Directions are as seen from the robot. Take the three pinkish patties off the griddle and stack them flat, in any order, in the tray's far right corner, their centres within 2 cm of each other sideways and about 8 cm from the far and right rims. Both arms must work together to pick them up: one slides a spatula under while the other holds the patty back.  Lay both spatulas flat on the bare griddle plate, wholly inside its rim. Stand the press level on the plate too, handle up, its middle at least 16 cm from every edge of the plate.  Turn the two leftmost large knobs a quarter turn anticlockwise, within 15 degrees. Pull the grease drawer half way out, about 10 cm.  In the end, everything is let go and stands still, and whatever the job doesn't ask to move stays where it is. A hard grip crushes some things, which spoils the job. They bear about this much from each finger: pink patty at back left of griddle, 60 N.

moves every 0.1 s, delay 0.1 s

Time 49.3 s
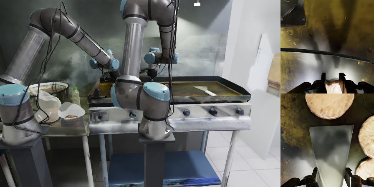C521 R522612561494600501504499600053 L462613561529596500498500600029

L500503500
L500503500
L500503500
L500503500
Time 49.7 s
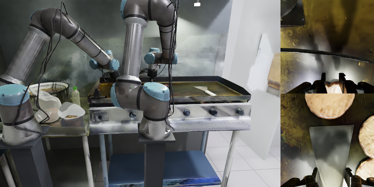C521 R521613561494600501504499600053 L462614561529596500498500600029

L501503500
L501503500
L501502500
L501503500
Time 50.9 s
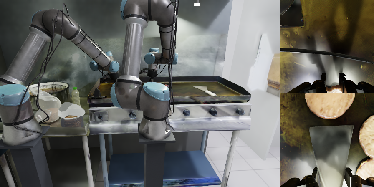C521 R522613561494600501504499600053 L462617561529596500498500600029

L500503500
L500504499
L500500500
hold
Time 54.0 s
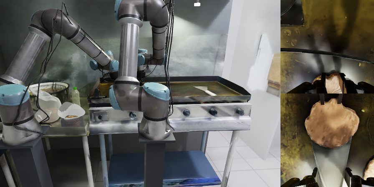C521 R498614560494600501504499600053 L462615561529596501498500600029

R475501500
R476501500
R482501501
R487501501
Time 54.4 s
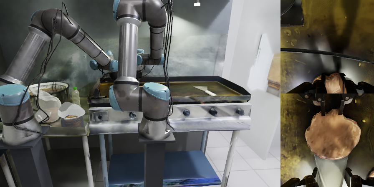C521 R492615560494600501504499600053 L462615562529596501498500600029

R495478501 L494478500
R501456501500500501490 L489454500
R506434500500500502490 L485431500
R509420501 L482414500
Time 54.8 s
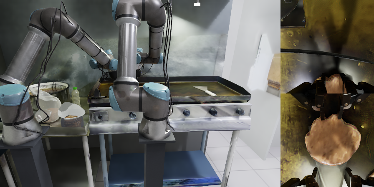C521 R491611560494600501504499600053 L461611561529596500498500600029

R508435500 L486430500
R508431500500500502490 L485426500
R509428500 L484423500
R507443500 L487438500
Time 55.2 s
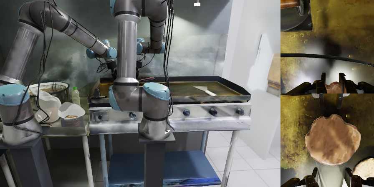C521 R492594560493600501504499600053 L457594561529596500498500600029

R505458500 L490455500
R503475500 L494472500
R502487500 L497485500
R501494500 L499492500
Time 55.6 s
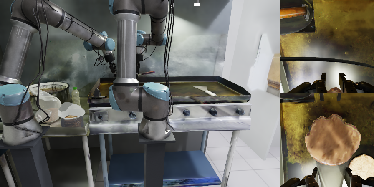C521 R494582560492600501504500600053 L454581561529596500498500600029

R501497500 L499495500
L500497500
hold
hold
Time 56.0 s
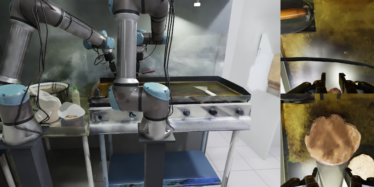C521 R494581560492600501504500600053 L454580561529596500498500600029

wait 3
L494497500
L475488497501500501500
L446475491502499503500
L411460481502499505500
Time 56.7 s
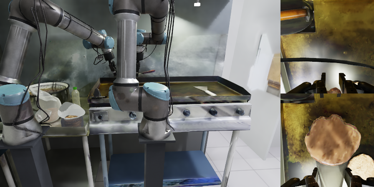C521 R494581560492600501504499600053 L451578561529596501498500600029

L376448468503498508500
L395456471502498507500
L375452456502498508500
L407466464501498506500
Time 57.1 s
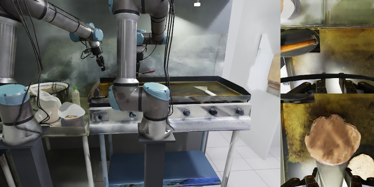C521 R494581560492600501504499600053 L429568556525597503497497600029

L384462445501498508500
L411472455500499506500
L387469433500499508500
L414477446500499506500
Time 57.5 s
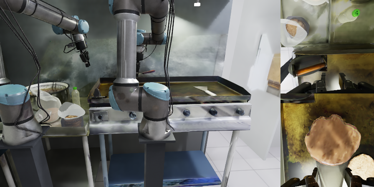C521 R494581560492600501504499600053 L404559546519598505496496600029

L392476423499499508500
L418484439499499506500
L401485416498499508500
L393489397498499509500
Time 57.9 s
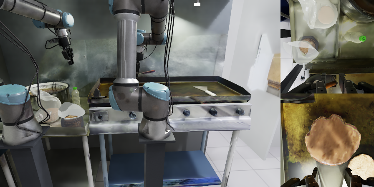C521 R494581560492600501504499600053 L380553530514599505495496600029

L413493412498499508500
L412497399497499508500
L418503396497499508500
L438504417497499506500
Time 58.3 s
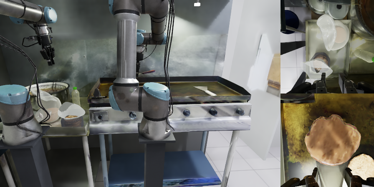C521 R494581560492600501504500600053 L355550505506600503495497600029

L443508417497499506500
L454510427497500505500
L464509440497500504500
L475508457498500503500
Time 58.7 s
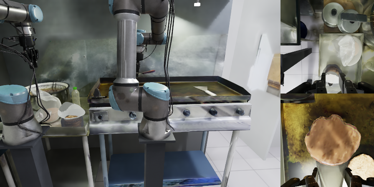C521 R494581560492600501504500600053 L343551488502600501494499600029

L485505474
L492504486
L496502493
L498502496
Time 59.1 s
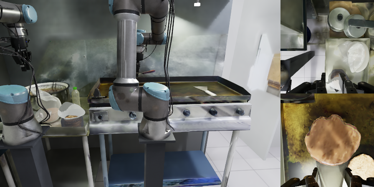C521 R494581560492600501504500600053 L339553481500600500494500600029

L499501497
L499501498
hold
hold
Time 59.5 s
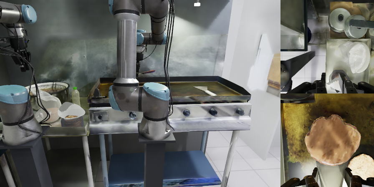C521 R494581560492600501504500600053 L338553480500600500494500600029

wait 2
R499500501500499501490
R494499503500496501490
R488498506500490501490
R479497509501484500490
R469496513501477499490
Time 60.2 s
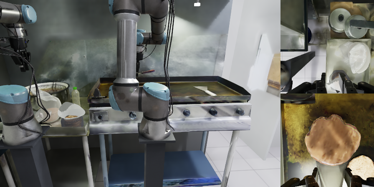C521 R493581561491600501501499600053 L338553480500600500494500600029

R459495516501470499490
R450494518501463499490
R440493519502457499490
R431493518502452499490
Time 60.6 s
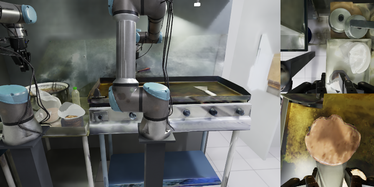C521 R482579565492600500474498596053 L338553480500600500494500600029

R423493517502447498490
R415493515502443498490
R408493512502440498490
R402494509502438498490
